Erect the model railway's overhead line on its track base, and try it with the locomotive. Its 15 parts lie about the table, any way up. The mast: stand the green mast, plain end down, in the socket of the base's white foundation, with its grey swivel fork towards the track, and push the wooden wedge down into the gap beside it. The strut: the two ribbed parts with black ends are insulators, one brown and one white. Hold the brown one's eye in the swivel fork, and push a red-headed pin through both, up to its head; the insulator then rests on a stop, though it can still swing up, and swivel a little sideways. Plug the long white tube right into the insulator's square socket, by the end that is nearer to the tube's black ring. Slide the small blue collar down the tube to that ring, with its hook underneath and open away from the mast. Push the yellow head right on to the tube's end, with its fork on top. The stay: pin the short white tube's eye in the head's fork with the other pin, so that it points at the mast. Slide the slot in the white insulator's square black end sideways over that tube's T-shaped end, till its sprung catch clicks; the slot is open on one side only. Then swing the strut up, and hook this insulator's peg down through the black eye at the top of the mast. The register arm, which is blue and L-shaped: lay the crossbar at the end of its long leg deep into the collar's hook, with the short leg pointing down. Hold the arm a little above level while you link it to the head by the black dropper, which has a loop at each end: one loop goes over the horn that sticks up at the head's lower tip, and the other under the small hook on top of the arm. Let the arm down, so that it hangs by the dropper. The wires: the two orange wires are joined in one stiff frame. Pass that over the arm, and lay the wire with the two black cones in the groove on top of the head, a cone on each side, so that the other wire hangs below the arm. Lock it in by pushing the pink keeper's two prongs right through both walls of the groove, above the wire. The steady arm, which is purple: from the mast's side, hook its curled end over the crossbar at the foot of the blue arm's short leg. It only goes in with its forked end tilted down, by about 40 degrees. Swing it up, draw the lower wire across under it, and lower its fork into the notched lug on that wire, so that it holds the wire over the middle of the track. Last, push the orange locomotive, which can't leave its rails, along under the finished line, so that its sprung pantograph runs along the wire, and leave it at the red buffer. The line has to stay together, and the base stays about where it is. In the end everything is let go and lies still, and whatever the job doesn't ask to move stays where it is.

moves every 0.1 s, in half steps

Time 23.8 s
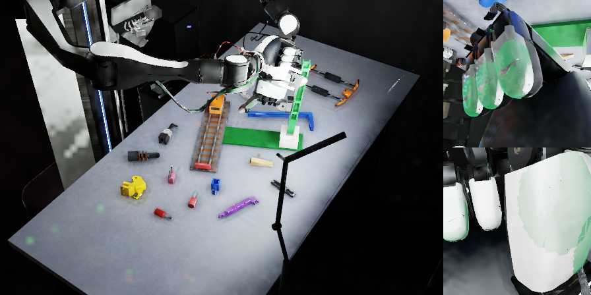C545 R551702520567574495490502400016 L514743558410541518507553416095

R488508501
R486508501500500496500
R484510502497500494500
R482512504497500494500
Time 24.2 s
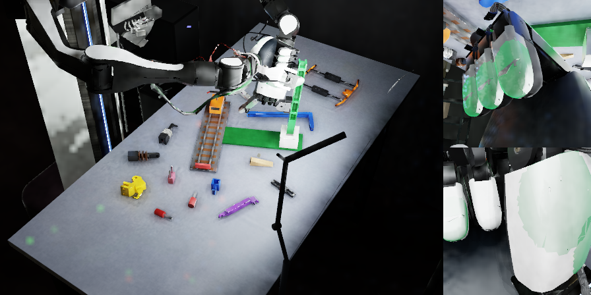C545 R549702521570571494490502400016 L514743558410541518507553416095

R486510503
R492508501
R494508499
R496508498
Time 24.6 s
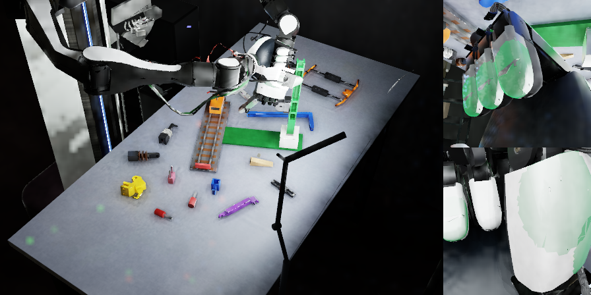C545 R548702521571570494490501401016 L514743558410541518507553416095

R496508498
R496508498
R498504498
R498504498
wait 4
R496510500500500498500
R494518501500502496500
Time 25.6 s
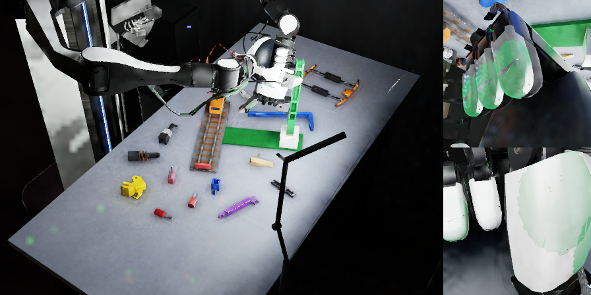C545 R548702521572569494490502401016 L514743558410541518507553416095

R494526503
R494532505
R494536505
R494540503497498506500
